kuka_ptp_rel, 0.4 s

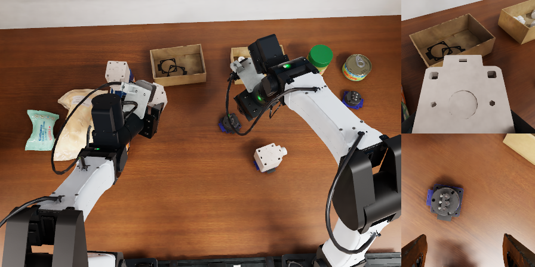R joints 19 109 86 -50 -5 -14, 400 -94 128, 25 19 -95, 56 -83 -2, 60. L joints -6 87 38 15 18 11, 403 158 143, 76 -39 -52, -45 -89 2, 54. Camera 19 37 900, 36 0 -93, -3 -100 -1

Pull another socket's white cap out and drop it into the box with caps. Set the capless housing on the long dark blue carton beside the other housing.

R: PTP_REL {A1 4.66, A2 -1.01, A3 -3.89, A4 -1.02, A5 2.54, A6 8.65}
R: GRIP(60.5)
L: PTP_REL {A1 5.70, A2 -1.74, A3 -1.26, A4 -0.44, A5 -1.42, A6 -1.17}
L: GRIP(40.0)
